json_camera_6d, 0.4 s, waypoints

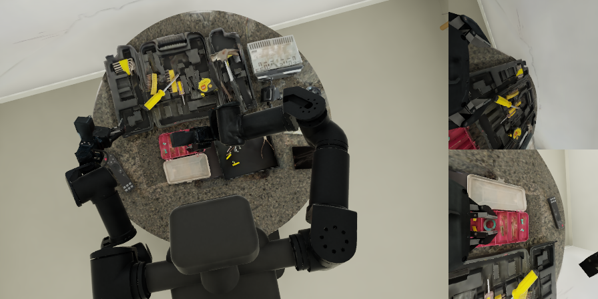R -132 -24 1210, -49 15 86, -19 -98 6, 30. L -411 -116 1136, 9 -76 64, 99 10 -2, 107. Camera 1270, 0 -7 -100
{"right": {"position": [-0.132, -0.024, 1.210], "rotation": [-0.848, 0.133, -0.514, -0.192, -0.979, 0.063], "gripper": 0.030}, "left": {"position": [-0.411, -0.116, 1.136], "rotation": [0.050, -0.642, -0.765, 0.995, 0.102, -0.021], "gripper": 0.107}}

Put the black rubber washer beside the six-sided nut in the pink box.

{"right": {"position": [-0.131, -0.021, 1.217], "rotation": [-0.848, 0.131, -0.514, -0.193, -0.979, 0.070], "gripper": 0.000}, "left": {"position": [-0.411, -0.116, 1.136], "rotation": [0.050, -0.642, -0.765, 0.995, 0.102, -0.021], "gripper": 0.107}}
